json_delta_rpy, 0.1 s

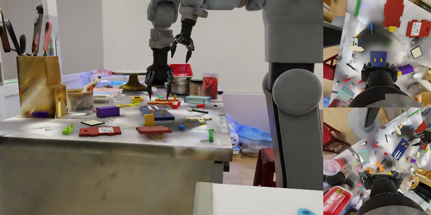R 418 -316 202, 19 17 -97, 55 80 25, 102. L 451 39 76, 7 -16 -99, 92 38 0, 60. Camera 256 1110 236, 17 -97 -18, -99 -17 0

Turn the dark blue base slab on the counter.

{"left": {"position": {"x": -0.1, "y": -0.3, "z": -0.9}}}
